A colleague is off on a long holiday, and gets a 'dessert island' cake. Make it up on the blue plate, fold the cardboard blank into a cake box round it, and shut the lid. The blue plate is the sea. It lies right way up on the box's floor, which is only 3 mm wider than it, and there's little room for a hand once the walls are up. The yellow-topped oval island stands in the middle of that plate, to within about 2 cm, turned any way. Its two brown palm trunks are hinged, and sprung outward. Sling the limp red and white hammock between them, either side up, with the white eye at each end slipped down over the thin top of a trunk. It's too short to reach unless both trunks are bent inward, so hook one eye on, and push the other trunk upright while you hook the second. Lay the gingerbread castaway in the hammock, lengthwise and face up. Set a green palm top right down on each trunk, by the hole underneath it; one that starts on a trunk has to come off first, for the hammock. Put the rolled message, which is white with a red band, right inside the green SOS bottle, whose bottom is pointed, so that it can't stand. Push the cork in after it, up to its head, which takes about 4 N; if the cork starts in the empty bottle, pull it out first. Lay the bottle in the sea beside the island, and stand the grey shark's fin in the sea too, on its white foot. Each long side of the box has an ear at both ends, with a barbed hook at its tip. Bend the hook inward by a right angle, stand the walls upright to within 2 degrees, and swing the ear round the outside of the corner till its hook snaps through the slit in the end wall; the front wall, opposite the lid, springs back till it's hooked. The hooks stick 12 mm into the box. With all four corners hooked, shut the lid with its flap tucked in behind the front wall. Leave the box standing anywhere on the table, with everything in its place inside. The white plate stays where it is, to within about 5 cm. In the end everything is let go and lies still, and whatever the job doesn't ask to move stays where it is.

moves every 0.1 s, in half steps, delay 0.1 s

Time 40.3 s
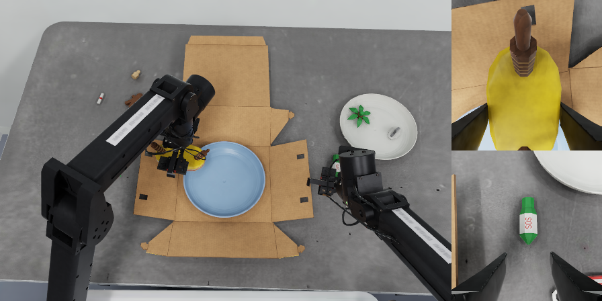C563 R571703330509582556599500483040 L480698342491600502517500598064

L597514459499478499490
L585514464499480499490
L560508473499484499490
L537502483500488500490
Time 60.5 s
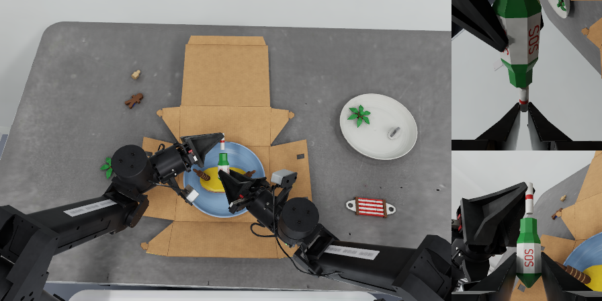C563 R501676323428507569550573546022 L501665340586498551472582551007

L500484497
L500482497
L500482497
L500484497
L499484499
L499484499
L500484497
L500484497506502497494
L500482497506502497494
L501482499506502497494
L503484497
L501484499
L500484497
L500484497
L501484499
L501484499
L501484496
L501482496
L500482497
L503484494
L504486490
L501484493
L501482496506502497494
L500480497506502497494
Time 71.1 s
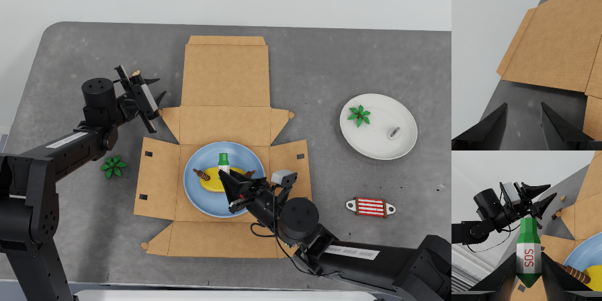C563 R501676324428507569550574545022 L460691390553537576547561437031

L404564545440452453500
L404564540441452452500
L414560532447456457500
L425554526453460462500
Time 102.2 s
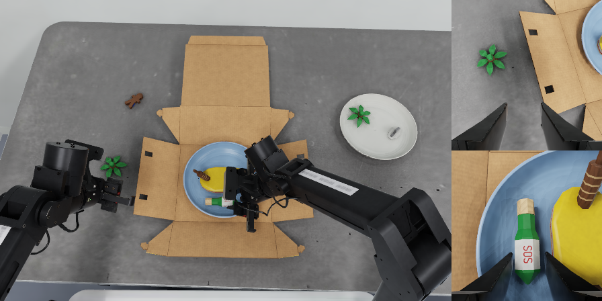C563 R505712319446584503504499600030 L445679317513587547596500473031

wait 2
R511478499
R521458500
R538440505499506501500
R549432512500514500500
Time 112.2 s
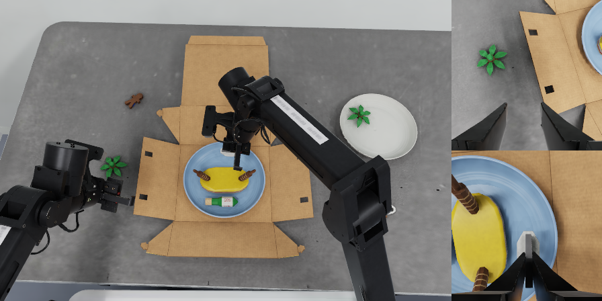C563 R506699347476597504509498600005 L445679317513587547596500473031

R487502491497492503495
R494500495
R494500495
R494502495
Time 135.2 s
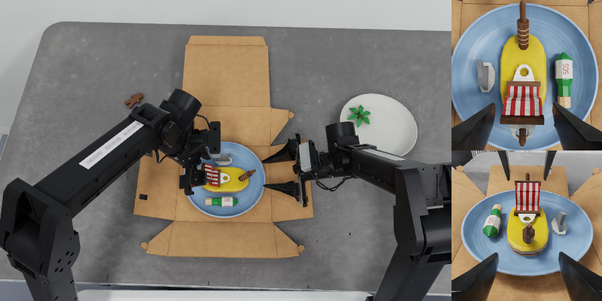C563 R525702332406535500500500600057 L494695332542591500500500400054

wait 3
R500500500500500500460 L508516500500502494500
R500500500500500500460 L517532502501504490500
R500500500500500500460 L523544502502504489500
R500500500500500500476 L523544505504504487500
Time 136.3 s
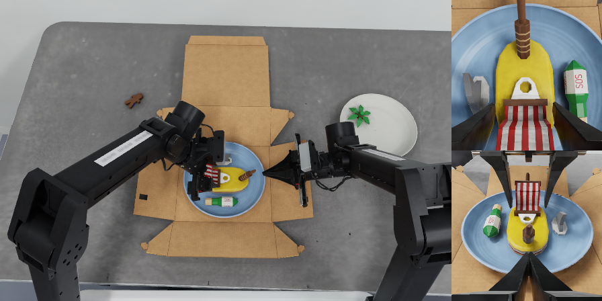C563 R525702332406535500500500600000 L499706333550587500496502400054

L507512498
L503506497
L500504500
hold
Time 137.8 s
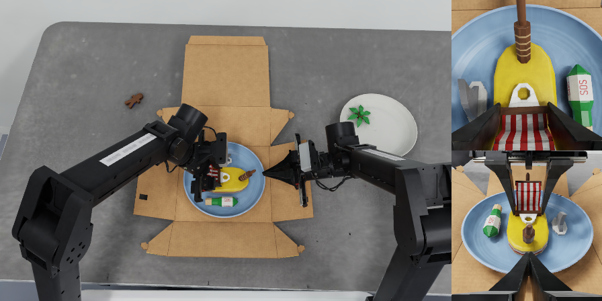C563 R525702332406535500500500600000 L500707333551586500497502400043

hold
R486506501 L496488499
R475512501 L493472499
R468514503 L499458499500500506490
R469512504 L507448504502498507490
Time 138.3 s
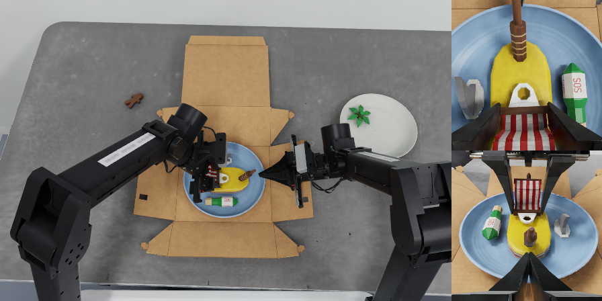C563 R521704332406534499499500600000 L499704332550587499497501400043

R479506508 L510452501501496511490
R485498508 L513454498498496514490
R487496505 L514456499499496516490
R487494505 L513462498498496517490
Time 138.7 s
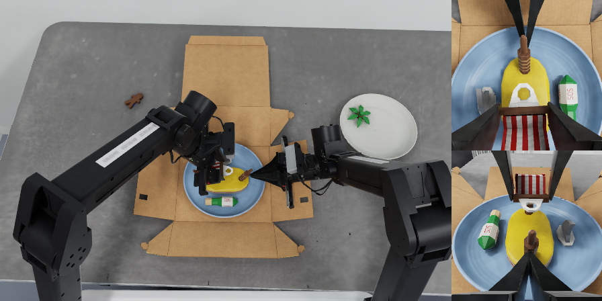C563 R518704332406534500500500600000 L502696333544590500498501400043

R487492505 L514472499498496514490
R487492505 L515480498499498510490
R492494506 L517490499500498506490
R497496506 L518494501
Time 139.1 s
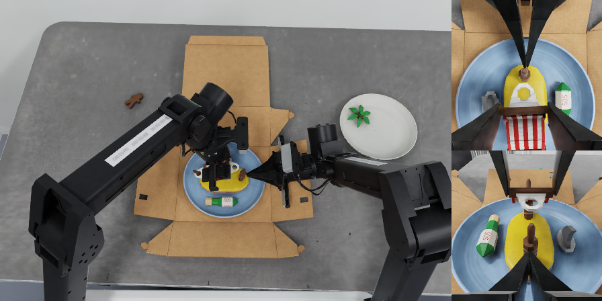C563 R516703332406535500500501600000 L505691332537593500499501400043

R499498504 L521496500
R499498504 L524496500
R500498503 L524496500
R500498503 L524496500
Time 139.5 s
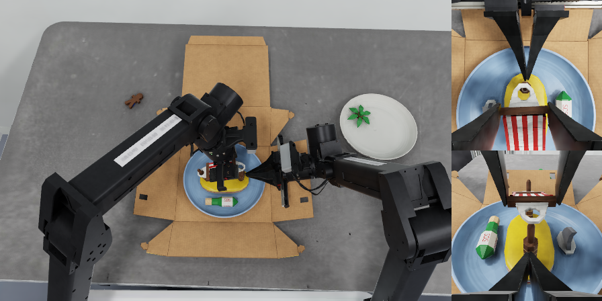C563 R515703332406535500500501600000 L510691333536593500499501400043

R499498504 L516496501
R499498504 L508496500
R500498506 L504496501
R500498506 L506494500
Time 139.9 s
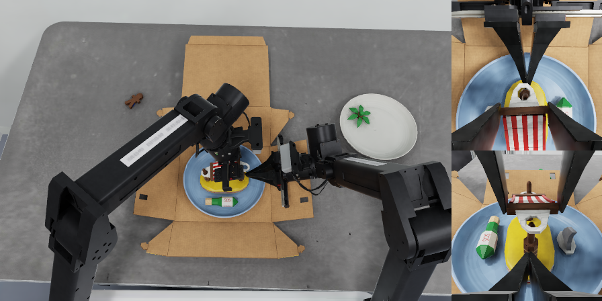C563 R515703332406535500500500600000 L511691333536593500499501400043

R500498503 L504494501
L503494500
L504496498
L503496500
R499498504 L503496500
L503496500
L503496500
L504496498
L503496500
L503496500
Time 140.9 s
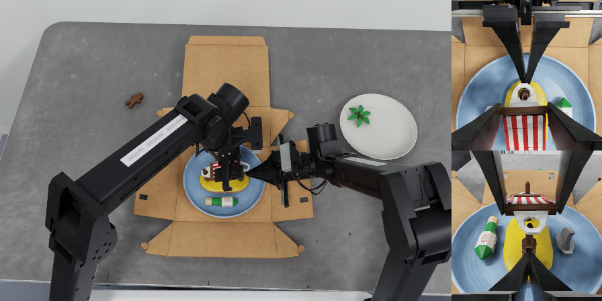C563 R515703333406535500501500600000 L511691333536593500499501400043

L503496500
L503496500
L503496500
L503496500
L503496500
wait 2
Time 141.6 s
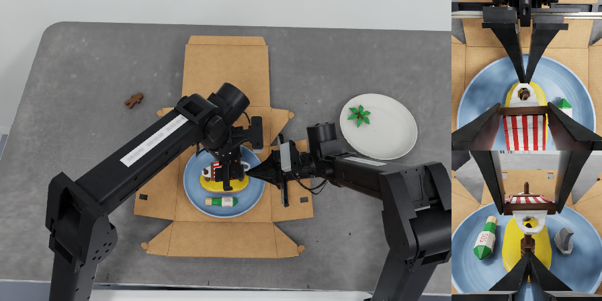C563 R515703333406535501501500600000 L511691333536593501499501400043

hold
L496500499498502496490
L490502499497504494490
L490504499498504493490
L491506498498504493490
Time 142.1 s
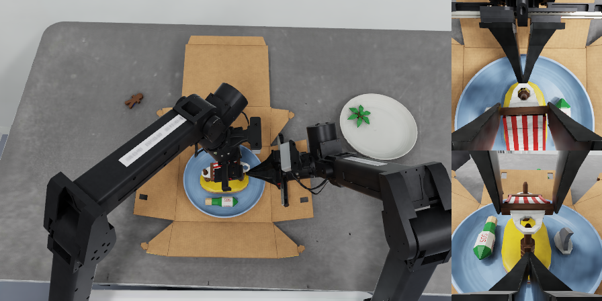C563 R515703333406535501501500600000 L511691332538592499498500400043

L496510499
L499512501
L500514503
L500518503
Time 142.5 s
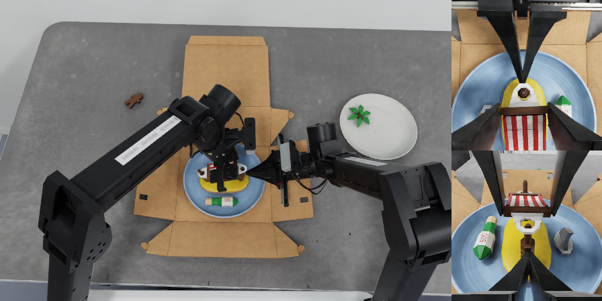C563 R515703333406535501501500600000 L510693332540592498498499400043

L499520501
L497522503
L499514504
L499506504
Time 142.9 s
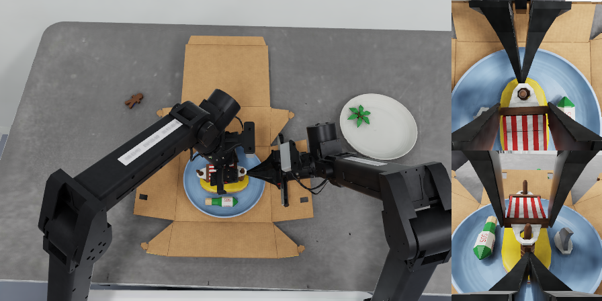C563 R515703333406535501501500600000 L510696332540591498498499400043

L500504503
L499504501
L497504503
L497504503
L499504501
hold
L499504501
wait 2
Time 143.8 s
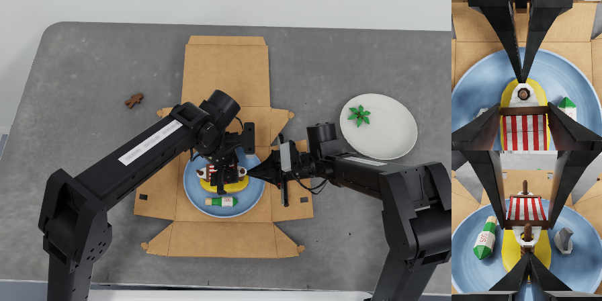C563 R515703333406535501501500600000 L510697332541591498497499400043

L499500501501500501516
L499500501501500501516
L499500501501500501513
hold
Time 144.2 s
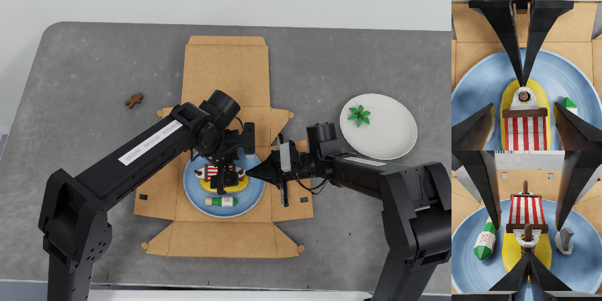C563 R515703333406535501501500600000 L510697332541591498497500400056

hold
hold
hold
hold
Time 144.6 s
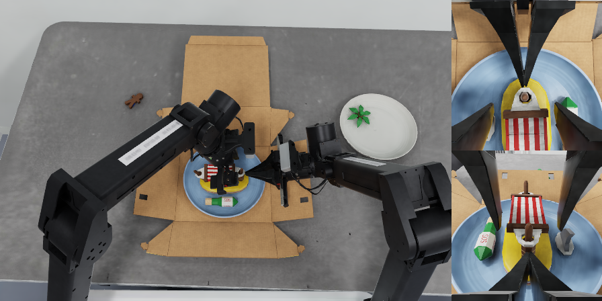C563 R515703333406535501501500600000 L510697333540591499497500400057

hold
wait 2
R508498500 L493480499
R517494499 L486458501
R525488499 L480438504
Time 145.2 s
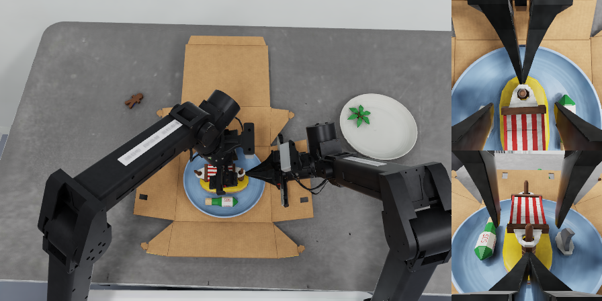C563 R516702333407536501501500600000 L509694332540592498497499400057

R527482497 L473434505
R534468498 L447462522500490497500
R541456497 L428490537500480494500
R537460496 L412512555501472493500
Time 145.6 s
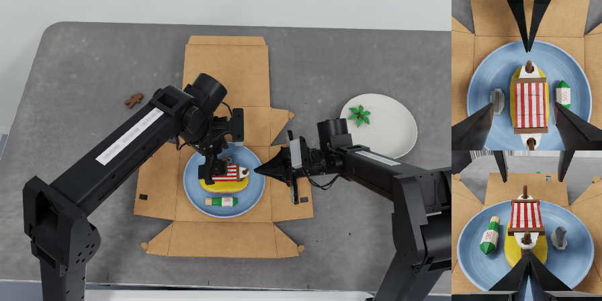C563 R521698333407536501501500600000 L501686335540591501501501400057

R527472492 L409518561502472491500
R514488494 L409518564504472490500
R507496495 L411518565505472488500
L412518563505472488500
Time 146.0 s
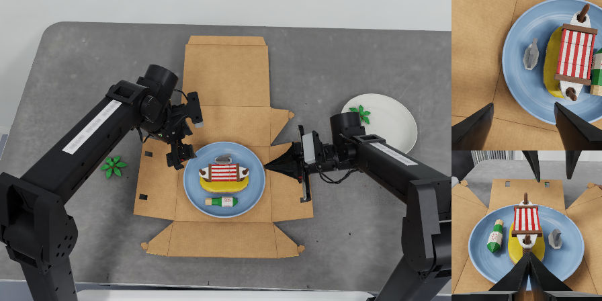C563 R525693333407536500500500600000 L482690347542590510521501402057

L412518563505472488500
L411518565505472488500
L409524564504470490500
L409526564502470491500
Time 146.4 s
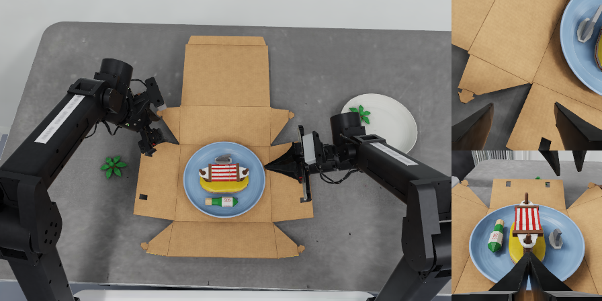C563 R525693332407535500500500600000 L461695360544587523543503410057

L409524564504470490500
L410520566504472490500
L407516569505470488500
L419516562505474491500
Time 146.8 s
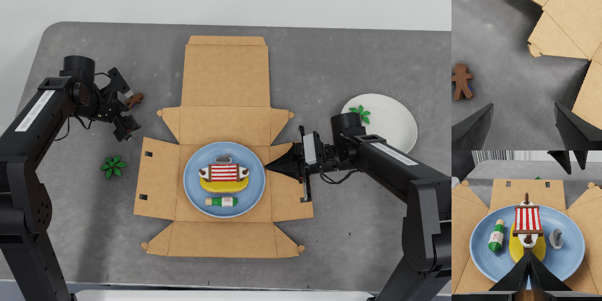C563 R526693332406535500500500600000 L445699371542585532558502419057

L430514553505476491500
L452510540504484493500
L469506528503490494500
L488502516501496496500
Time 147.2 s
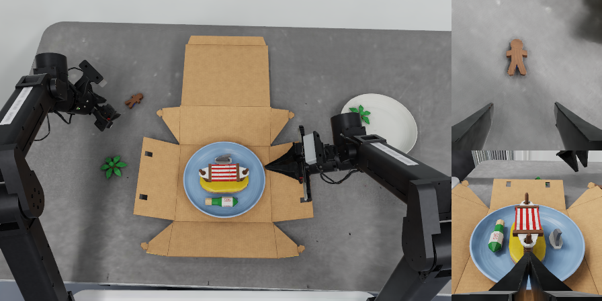C563 R526693332406535500500500600000 L430702380539583540570501428057

L500500508
L504500504
L504500504
L504500504
L506502503
L504502501
L503502503
L504502501
L506502503
L506502503
L504502501
L503502503
L503502503
L506502503
L506502503
L504502501
L503502503
L504502501
L506502503
L506502503
L504502501
L503502503
L504502501
L506502503
L515514513500498497483
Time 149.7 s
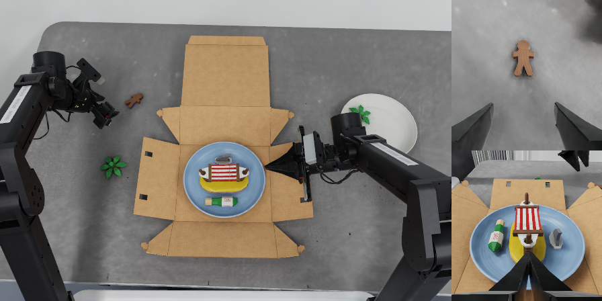C563 R526693332406535500500500600000 L430702380540582540570501429057

L524528524500498497483
L528538534500498497490
L530538538
L521530533
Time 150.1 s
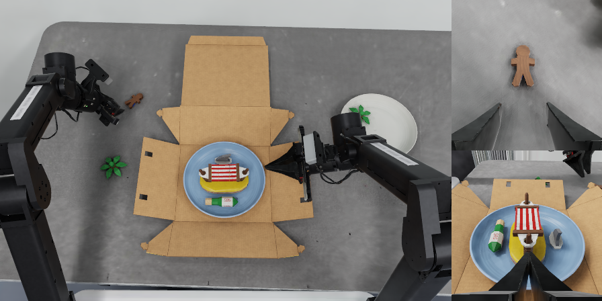C563 R526693332406535500500500600000 L434707384540582540570500429041

L514524523
L511520518
L509518517
L505512513
